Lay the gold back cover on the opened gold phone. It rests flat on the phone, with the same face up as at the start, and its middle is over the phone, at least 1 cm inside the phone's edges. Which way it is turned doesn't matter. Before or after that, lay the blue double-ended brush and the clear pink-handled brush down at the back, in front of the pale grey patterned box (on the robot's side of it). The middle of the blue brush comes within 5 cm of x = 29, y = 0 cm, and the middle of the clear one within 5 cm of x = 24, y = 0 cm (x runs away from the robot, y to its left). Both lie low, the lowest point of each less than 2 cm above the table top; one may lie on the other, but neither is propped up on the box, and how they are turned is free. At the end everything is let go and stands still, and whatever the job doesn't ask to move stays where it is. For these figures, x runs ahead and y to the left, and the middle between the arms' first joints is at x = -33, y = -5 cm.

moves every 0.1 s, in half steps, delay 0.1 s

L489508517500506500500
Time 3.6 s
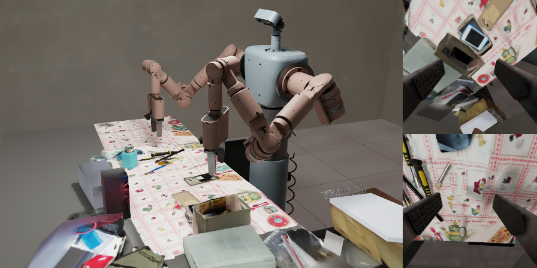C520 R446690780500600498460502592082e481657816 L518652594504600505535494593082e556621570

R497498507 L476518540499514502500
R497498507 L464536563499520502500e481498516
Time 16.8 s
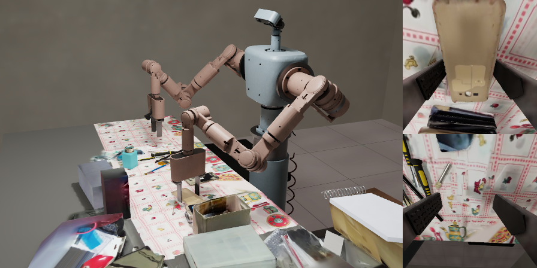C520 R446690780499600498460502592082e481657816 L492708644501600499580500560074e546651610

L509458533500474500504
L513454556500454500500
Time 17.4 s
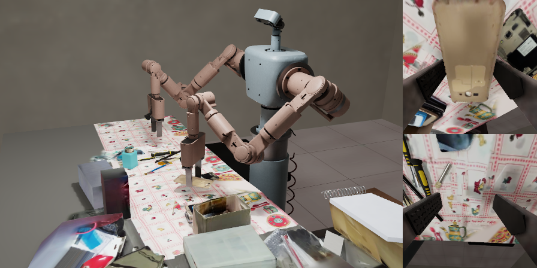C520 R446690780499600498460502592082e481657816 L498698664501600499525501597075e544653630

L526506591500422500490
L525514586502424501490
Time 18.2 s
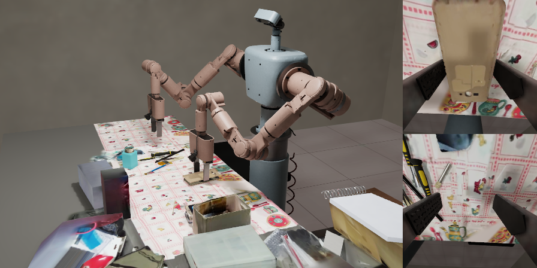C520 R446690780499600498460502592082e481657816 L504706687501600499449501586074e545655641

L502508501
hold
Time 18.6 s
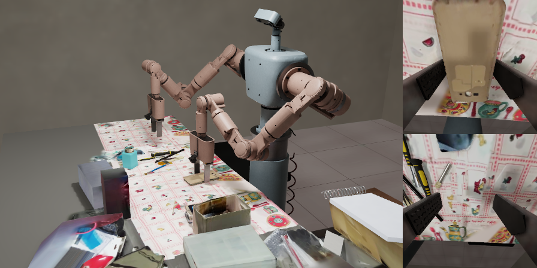C520 R446690780499600498460502592082e481657816 L504707687501600499449501586074e546655641

R502500477500496500460 L497498501500500500514
R506500455500490500460 L500498500500500500509
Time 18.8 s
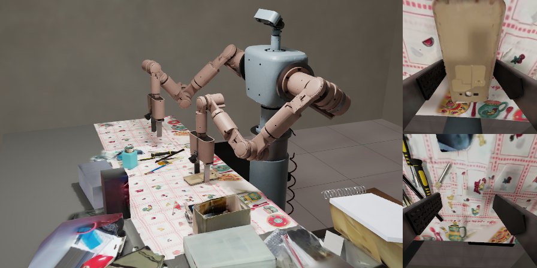C520 R446690780499600499460501592058e481657815 L504707687501600499449501586079e546655641

R509500424500484500475 L500488500
R510502404500482500486e487478448 L500478500
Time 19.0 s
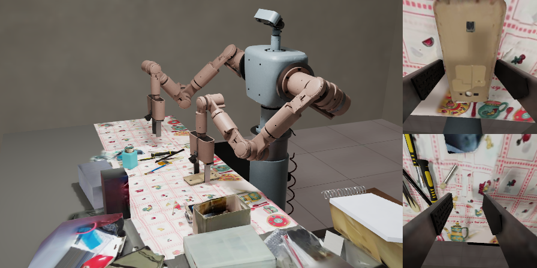C520 R447690772500600499455501589039e480655811 L504707687501600499449501586082e545655641

R513500390500478500494e487472442 L497452484
R515498386500476500500 L497430469
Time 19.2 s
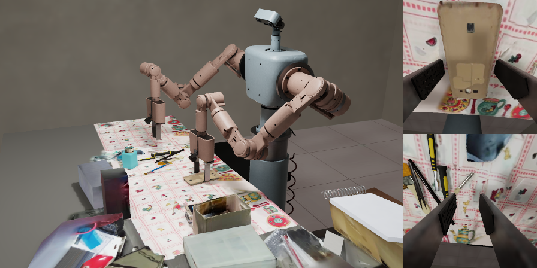C520 R449691758500600499447501585035e479653803 L504700685501600499449501586082e543652640

R514498382500476500500 L496428437
R516500382500476500500 L496432409
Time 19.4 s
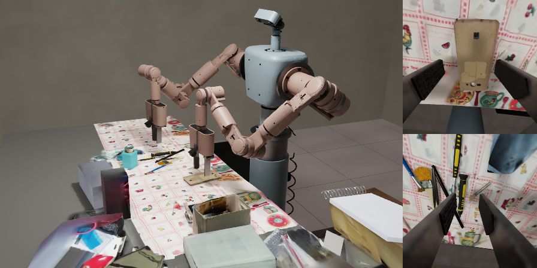C520 R450691749500600499441501581034e479651796 L504694681500600500450500586082e542651637

R516502382500476500500 L494446391e482470404
R516506382500476500500 L493456386e486466388
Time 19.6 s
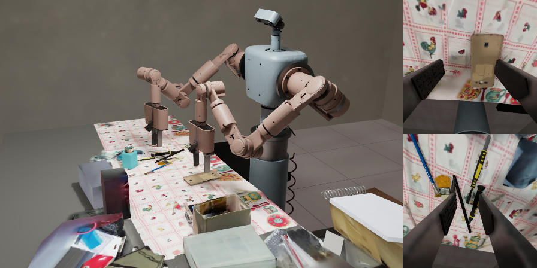C520 R451691737500600499434501575034e480648787 L504688670501600500450501586082e541648629

R515510390500478500500 L493466376
R514514400500480500500 L494474378
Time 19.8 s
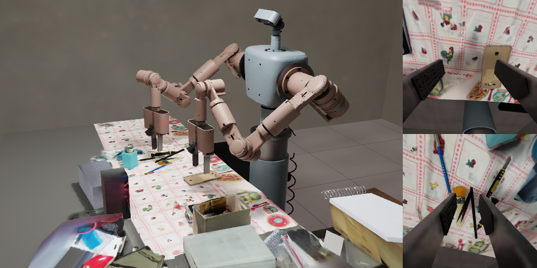C520 R453693723500600499427501568034e482643778 L503684654501600500450500587082e541645616

R509526429502484501500 L497482394
R507534452502488501500 L496486407e515472409
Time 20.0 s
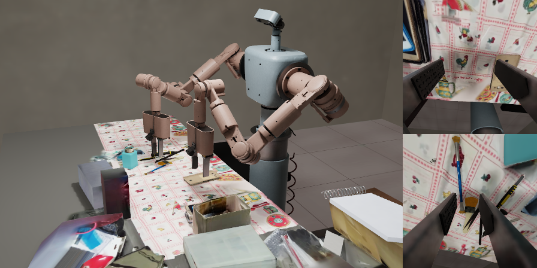C520 R454695717500600499424501565034e483642774 L503683646501600500450500586082e542644610

R505534476500494500500 L497492428e512470421
R505530493 L498494444
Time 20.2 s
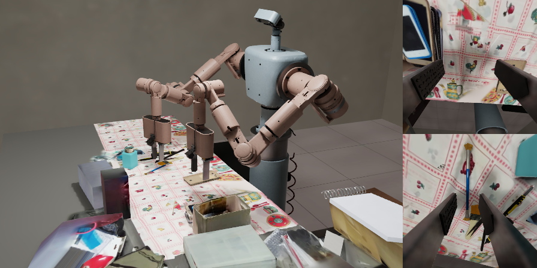C520 R454699714500600499422500563034e485642772 L503682636501600499449501586082e543641601

R503526499 L500496472
R500520500 L500498496
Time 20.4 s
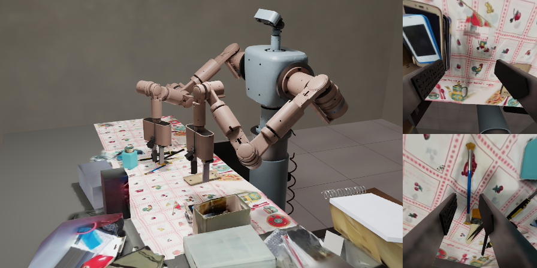C520 R455702713500600499422500563034e485643772 L503682634501600499449501586082e544641599

R500510500e495498507
Re493496506 Le499492491
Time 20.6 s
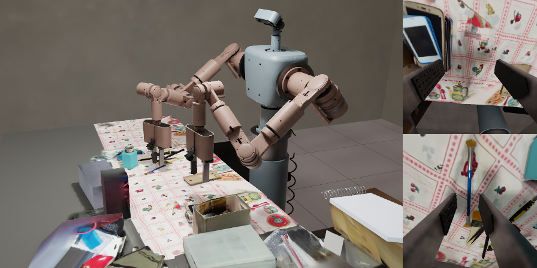C520 R455703713500600499422501563034e485643772 L503682634501600499449501586082e544641599

Le499492491
hold
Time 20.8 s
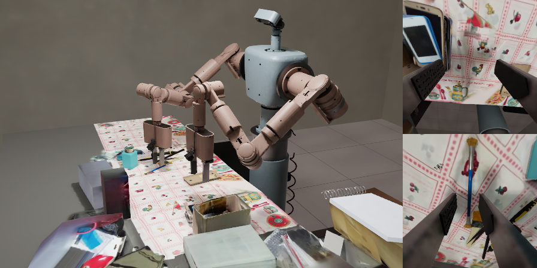C520 R455703713500600499422500562034e485643772 L503681634501600500449501586082e544640598

hold
hold
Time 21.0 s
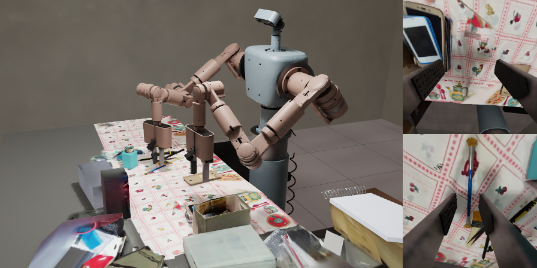C520 R455703713500600499422500562034e485643772 L503681634501600500449501586082e544640598

R499508502500500500491
R497516503500502500491
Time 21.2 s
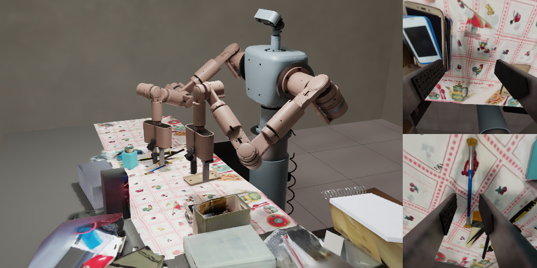C520 R454703713500600499422500563029e485643773 L503681634501600500449501586082e544640598

R497512501
R499512502
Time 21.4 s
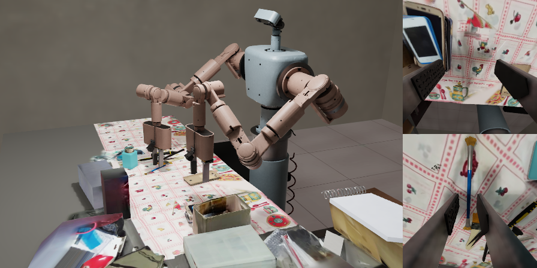C520 R454705713500600499422500563027e485644773 L503681634501600500449501586082e544640598

R500516500
R500516500
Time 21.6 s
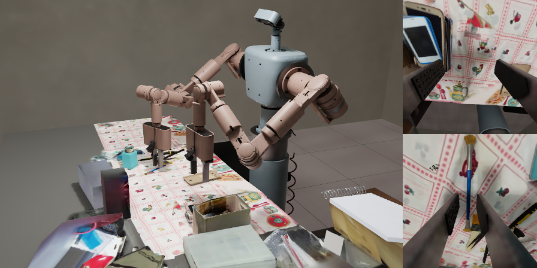C520 R454706713500600499423501563026e485644773 L503681634501600500449501586082e544640598

R500516500
R500512500
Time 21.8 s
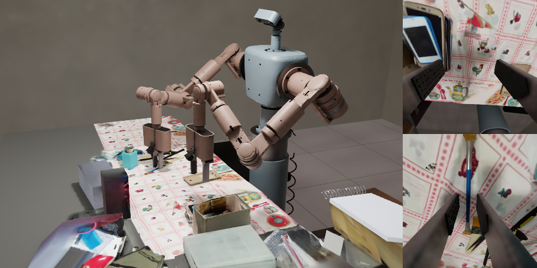C520 R454708713500600499423501563026e486645773 L503681634501600500449501586082e544640598

R502508501
R500504500500500500474
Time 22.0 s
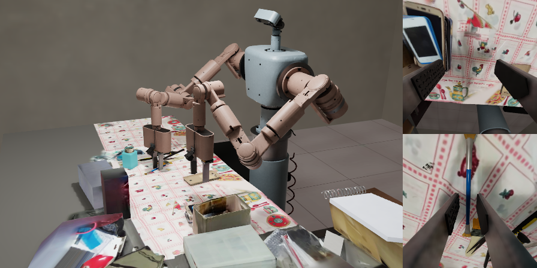C520 R454709713500600499423501563026e486645773 L503681634501600500449501586082e544640598

R500502500500500500474
R500500500500500500495
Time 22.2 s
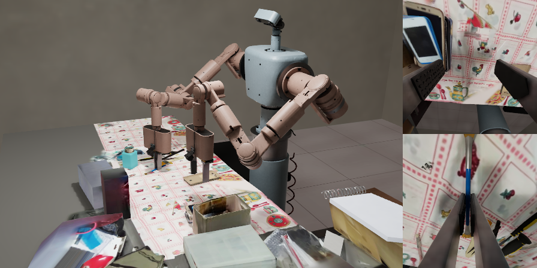C520 R454709713500600499423501563006e486645773 L503681634501600500449501586082e544640598

R499500502500498500495
R500500500500500500495
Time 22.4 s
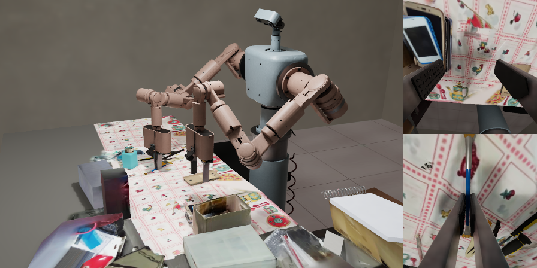C520 R454709713500600499422501563006e486645773 L503681634501600500449501586082e544640598

hold
hold
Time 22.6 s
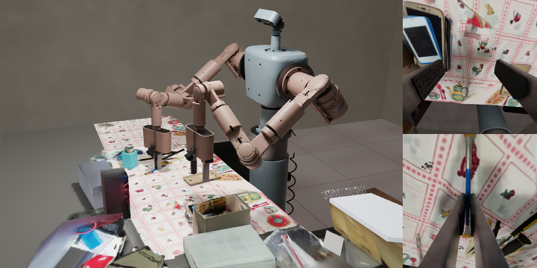C520 R454709713500600499423501564006e486645773 L503681634501600500449501586082e544640598

hold
hold
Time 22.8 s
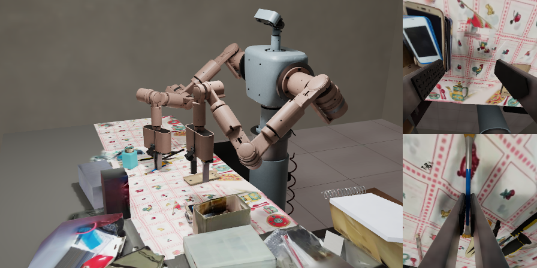C520 R454709714500600499423501563006e486645773 L503681634501600500449501586082e544640598

R501478498500496500495
R500458494502494501495
R496442464505476508495
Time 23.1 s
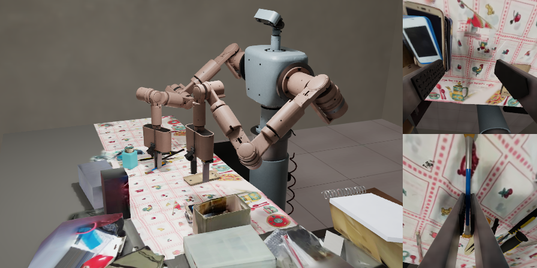C520 R454704713499600501419498559006e485642771 L503681634501600500449501586082e544640598

R493434438508456514495
R491448409509442521495
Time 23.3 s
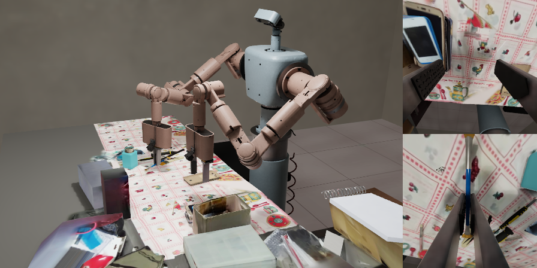C520 R453699708495600503412494548006e485636766 L503681634501600500449501586082e544640598

R489468393509432527495
R488486384506424530495
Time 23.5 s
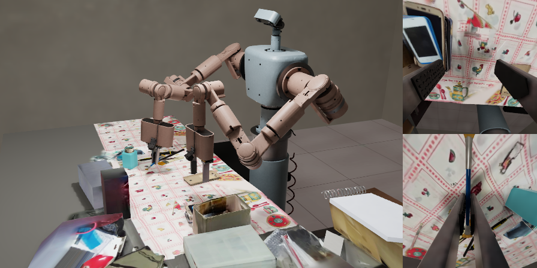C520 R452696697484599504404484523006e488629759 L503681634501600500449501586082e544640598

R486496382501420532495
R484508387495420530495
